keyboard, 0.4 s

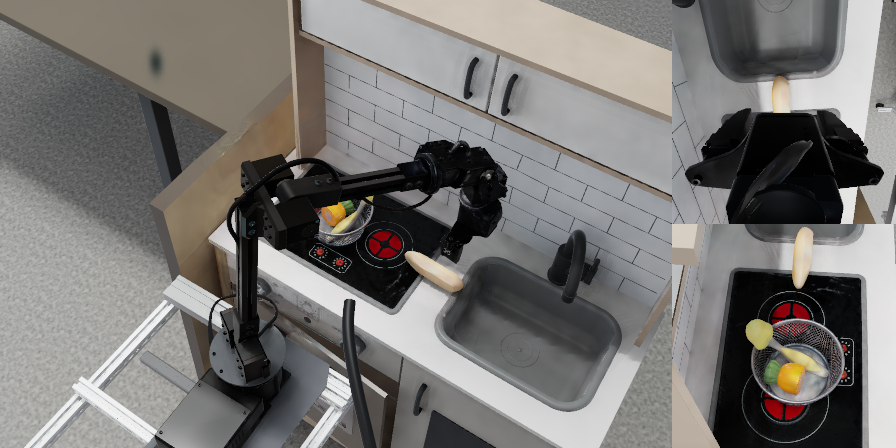R 176 868 631, 1 100 2, -62 2 -79, 56. Camera 1007, 0 80 60, 100 0 0

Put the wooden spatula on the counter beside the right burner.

> d1 r1
